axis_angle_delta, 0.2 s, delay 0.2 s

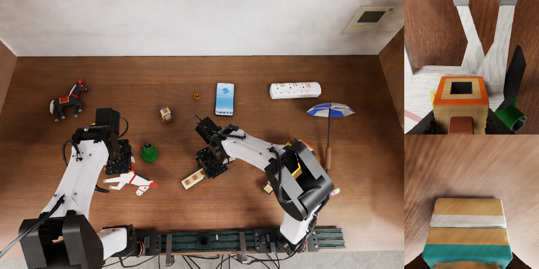R 228 8 15, -21 32 -93, -84 -54 0, 31. L 241 261 98, 5 -1 -100, 99 9 5, 31. Camera 14 29 860, 39 -2 -92, -2 -100 1

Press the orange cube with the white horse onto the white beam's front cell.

right position: 0.0 0.0 0.0; rotation: 0.44 0.90 0.08 0.1; gripper: 0.0
left position: 2.1 -4.8 5.2; rotation: -0.60 -0.61 -0.52 12.8; gripper: 0.0
